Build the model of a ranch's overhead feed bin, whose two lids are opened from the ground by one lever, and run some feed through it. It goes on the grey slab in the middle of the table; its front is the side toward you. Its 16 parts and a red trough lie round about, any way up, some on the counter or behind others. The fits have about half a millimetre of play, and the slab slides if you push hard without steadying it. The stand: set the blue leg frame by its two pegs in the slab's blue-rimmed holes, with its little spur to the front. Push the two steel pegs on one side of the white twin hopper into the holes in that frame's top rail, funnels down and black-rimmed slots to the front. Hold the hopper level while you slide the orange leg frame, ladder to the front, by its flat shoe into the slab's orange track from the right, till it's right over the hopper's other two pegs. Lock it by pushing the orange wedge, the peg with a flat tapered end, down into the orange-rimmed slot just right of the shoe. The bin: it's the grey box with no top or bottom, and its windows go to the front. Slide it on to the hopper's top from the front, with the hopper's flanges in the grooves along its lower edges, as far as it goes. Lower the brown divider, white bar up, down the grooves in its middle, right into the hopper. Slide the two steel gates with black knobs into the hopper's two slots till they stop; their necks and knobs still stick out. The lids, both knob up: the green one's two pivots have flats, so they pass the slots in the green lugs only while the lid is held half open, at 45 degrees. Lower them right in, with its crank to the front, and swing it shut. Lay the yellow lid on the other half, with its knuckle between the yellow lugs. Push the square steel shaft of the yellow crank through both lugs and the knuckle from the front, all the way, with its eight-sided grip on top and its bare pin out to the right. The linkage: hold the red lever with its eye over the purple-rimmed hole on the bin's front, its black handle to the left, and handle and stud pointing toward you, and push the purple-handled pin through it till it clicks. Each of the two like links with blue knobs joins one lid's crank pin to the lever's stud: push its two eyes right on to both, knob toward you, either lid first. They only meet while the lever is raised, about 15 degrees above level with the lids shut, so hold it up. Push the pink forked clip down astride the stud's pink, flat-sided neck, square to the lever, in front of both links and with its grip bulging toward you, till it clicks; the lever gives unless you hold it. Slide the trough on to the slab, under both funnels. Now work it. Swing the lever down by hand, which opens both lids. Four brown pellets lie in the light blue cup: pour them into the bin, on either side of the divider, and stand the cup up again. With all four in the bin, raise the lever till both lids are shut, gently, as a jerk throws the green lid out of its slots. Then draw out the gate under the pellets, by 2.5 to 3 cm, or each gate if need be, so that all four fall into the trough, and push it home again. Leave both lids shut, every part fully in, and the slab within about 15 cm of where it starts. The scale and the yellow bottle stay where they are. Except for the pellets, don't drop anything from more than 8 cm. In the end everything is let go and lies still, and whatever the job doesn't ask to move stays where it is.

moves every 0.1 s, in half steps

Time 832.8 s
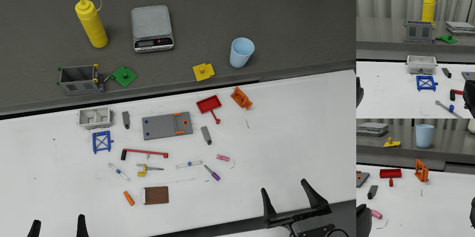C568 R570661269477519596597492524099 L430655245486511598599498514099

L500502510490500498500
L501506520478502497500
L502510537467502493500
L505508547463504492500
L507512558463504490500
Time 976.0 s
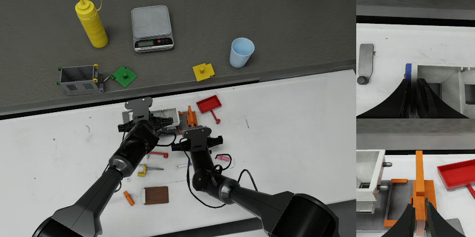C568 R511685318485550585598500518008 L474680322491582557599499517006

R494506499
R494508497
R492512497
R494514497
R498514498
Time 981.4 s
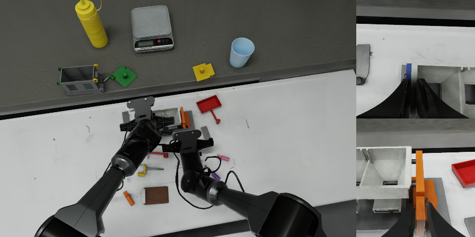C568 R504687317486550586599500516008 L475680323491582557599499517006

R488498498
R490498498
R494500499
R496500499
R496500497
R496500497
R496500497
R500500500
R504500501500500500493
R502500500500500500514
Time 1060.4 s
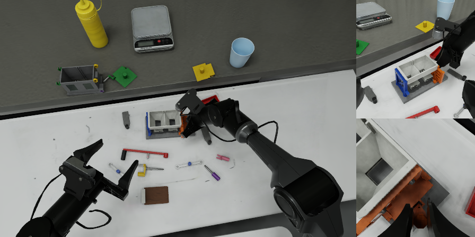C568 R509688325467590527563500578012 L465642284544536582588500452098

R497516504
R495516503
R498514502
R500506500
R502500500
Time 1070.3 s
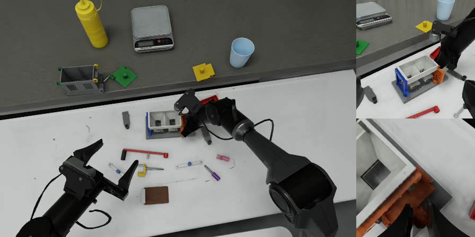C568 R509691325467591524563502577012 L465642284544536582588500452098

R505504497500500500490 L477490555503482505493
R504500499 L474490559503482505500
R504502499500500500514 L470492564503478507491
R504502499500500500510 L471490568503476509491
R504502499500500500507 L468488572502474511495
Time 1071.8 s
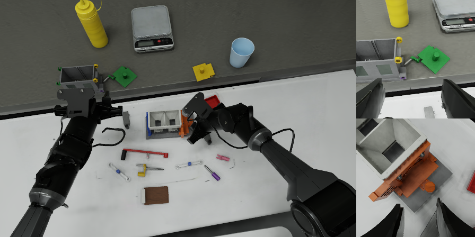C568 R514681317464590526562503578034 L444642325491554584600507506053

R518416466526500530513 L472468560489490502491
R514430474522500526507 L476466549495494503500
R512432478526502528513 L470464550496496501490
R514432474527504531512 L465460557496496499490
R519434473529504531518 L459460566496498497495
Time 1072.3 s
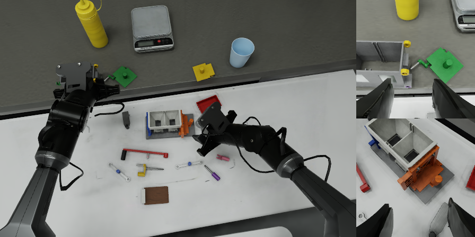C568 R517670308448577537561503579057 L439645337488566575599503513037

R518434477528504529512 L457464566497500495500
R515440480524504526518 L459486554496502497500
R515444480522504526513 L461504540496504499500
R516446476520504527518 L472488522
R517446472520502527512 L482462509509504506500
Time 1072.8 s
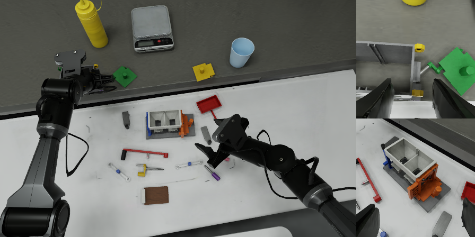C568 R521659302437560549561500579085 L433656346493576565599497514037

R515444470520502527516 L491436505515502508500
R511446469518500525511 L493424503519502509500
R509452471514500525506 L492426501519502509500
R504458474509498520500 L494430501519502509500
R498466475505496517500 L494436501517502509500
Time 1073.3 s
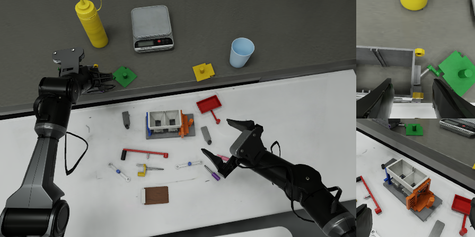C568 R526650298433545559565497576098 L433652346492574567599498514037

R494470477503494517500 L496454501513502506500
R489476478502492514500 L498476502508502503500
R487478480500492514500 L500494502
R487480480498490514500
R487480480498490514500 L498504500
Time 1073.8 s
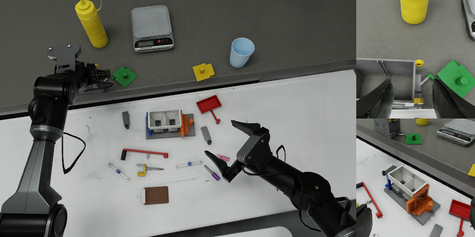C568 R527646295432540561565495576098 L432647347492570571599499513037

R487482480498490514500
R484486483498492514500
R484492487496492512500
R482494489496492510500
R481494491494490509500
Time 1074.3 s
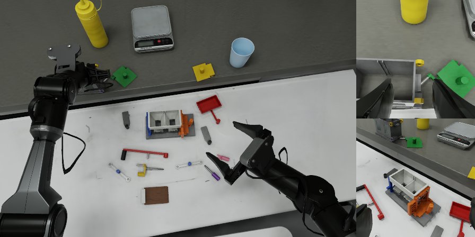C568 R528644294431538562565496576098 L432647347492570571599499513037

R481494491494490509500
R481494491494492509500
R483496493495492507500
R488498498495496505500
R492498501497498506500
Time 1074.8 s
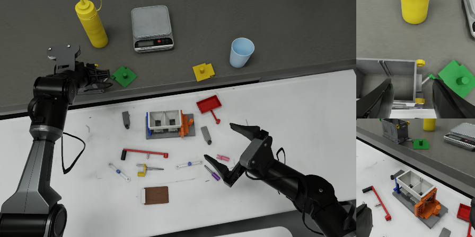C568 R526644293428537558563499578098 L432647347491570571599499513037

R496496501
R498496502
hold
hold
hold
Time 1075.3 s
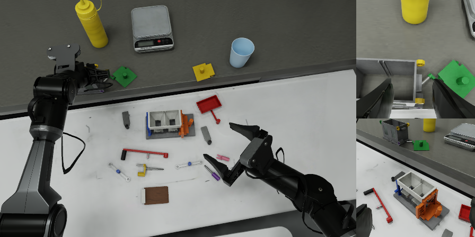C568 R525644293427536558563501578098 L432647347491570571599499513037

L500514510500500500485
L499526520500500500485
L498536526500500500493
L497538530
L498524522
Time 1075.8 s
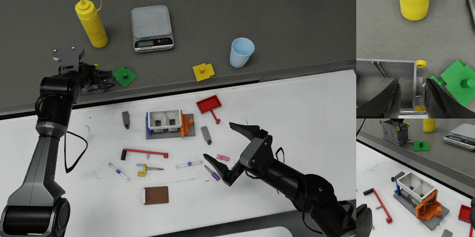C568 R525644293427536558563501578098 L432653350492571570599500513023

L497516520
L497510518
L497510518
L498506514
L500506514
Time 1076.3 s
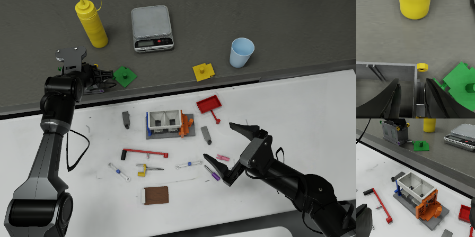C568 R525644293427536558563501578098 L431656352491571570599500513023

L500504514
L498504514
L498504512
L498502512
L500498510
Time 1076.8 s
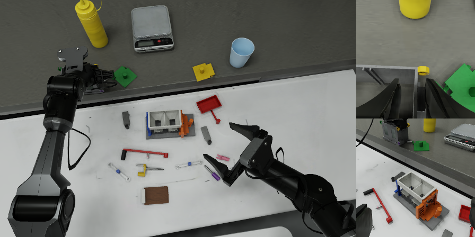C568 R525644293427536558563501578098 L431659354491571570599500513023

L501496506
L501494504
L501494504
L501494504
L501494504
L500494502
hold
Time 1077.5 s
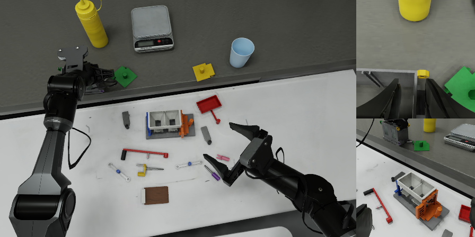C568 R525644293427536558563501578098 L431658355491570570599500513023

hold
hold
L500498500500500500477
L500500500500500500477
L500500500500500500491
hold
